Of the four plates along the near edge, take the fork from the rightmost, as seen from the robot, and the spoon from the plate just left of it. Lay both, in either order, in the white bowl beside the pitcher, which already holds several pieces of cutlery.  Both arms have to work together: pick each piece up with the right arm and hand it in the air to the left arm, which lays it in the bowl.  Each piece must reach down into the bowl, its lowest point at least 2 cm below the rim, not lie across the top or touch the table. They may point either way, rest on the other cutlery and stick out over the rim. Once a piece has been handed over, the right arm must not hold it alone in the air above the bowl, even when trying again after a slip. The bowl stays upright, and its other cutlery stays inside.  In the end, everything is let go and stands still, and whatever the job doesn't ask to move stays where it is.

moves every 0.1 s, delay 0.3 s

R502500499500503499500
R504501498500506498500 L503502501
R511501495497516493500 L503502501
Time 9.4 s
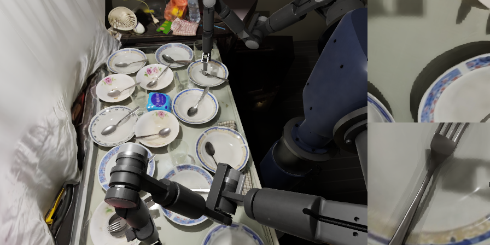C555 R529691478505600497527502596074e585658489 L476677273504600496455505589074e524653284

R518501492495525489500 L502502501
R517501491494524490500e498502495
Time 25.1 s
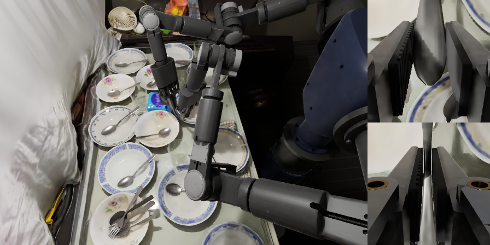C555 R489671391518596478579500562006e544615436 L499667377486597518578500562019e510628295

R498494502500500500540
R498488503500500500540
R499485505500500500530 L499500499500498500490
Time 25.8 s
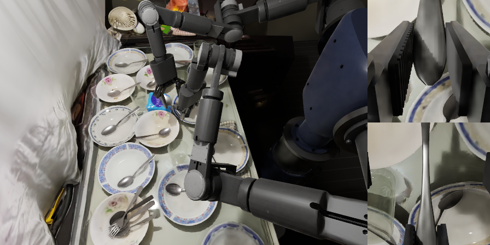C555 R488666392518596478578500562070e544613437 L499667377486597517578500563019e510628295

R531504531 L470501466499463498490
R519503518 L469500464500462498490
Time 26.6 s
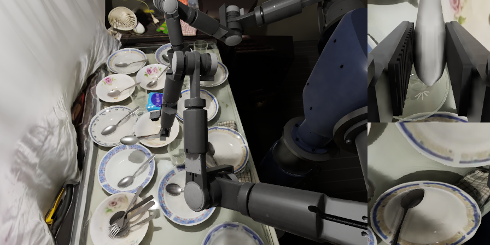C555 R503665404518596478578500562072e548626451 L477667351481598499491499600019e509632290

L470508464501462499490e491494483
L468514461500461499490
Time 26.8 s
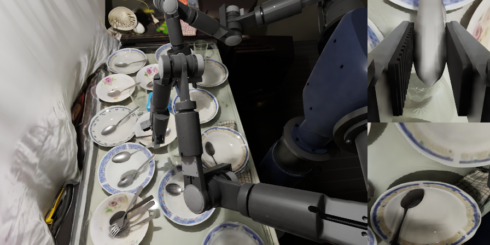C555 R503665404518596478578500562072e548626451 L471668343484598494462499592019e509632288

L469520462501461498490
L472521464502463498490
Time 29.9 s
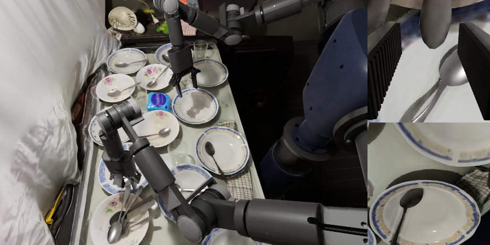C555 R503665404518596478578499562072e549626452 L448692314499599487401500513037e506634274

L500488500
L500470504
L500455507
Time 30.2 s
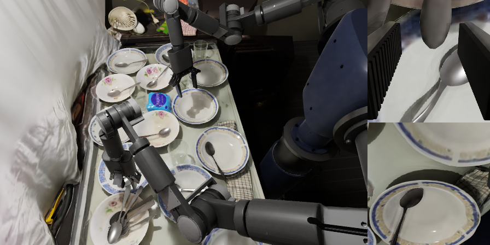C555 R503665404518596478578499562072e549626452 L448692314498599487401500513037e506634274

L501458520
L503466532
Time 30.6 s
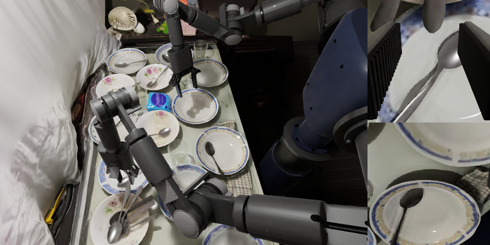C555 R503665404518596478578499562072e549626452 L448679316499599486401500513037e503627277

L501499503
hold
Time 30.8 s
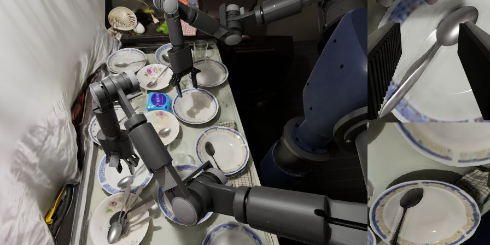C555 R503665404518596478578499562072e549626452 L449673323498599487401500513037e503622282

hold
hold
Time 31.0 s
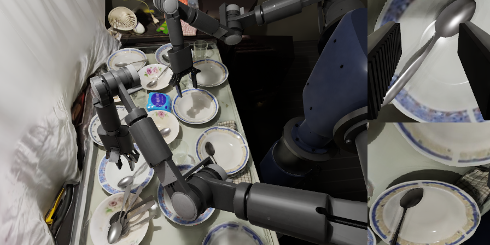C555 R503665404518596478578499562072e549626452 L449672324498599487401500513037e503621283

hold
hold
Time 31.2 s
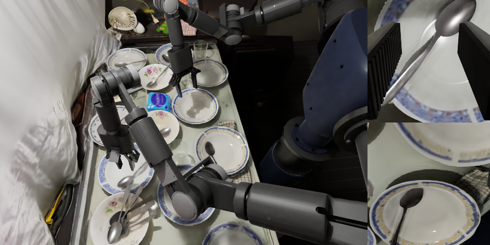C555 R503665404518596478578499562072e549626452 L449672324498599487401500513037e503621283

hold
hold
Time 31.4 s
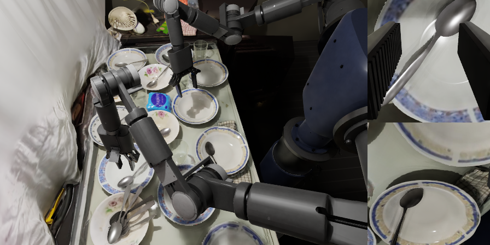C555 R503665404518596478578499562072e549626452 L449672324498599487401500513037e503621283

hold
hold
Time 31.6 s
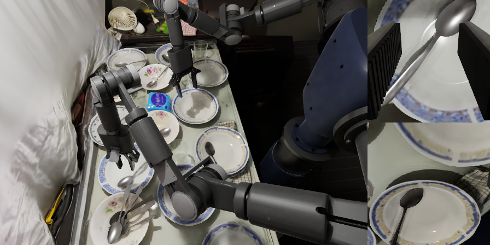C555 R503665404518596478578499562072e549626452 L449672324498599487401500513037e503621283

hold
hold
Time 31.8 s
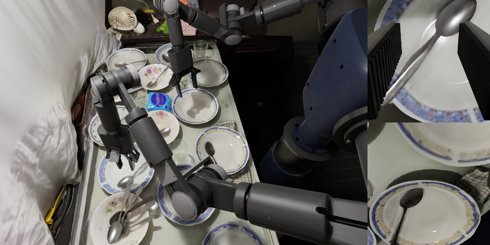C555 R503665404518596478578499562072e549626452 L449672324498599487401500513037e503621283

hold
hold
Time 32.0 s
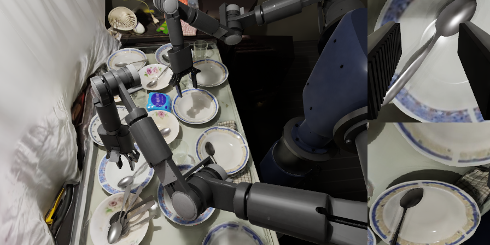C555 R503665404518596478578499562072e549626452 L449672324498599487401500513037e503621283

done
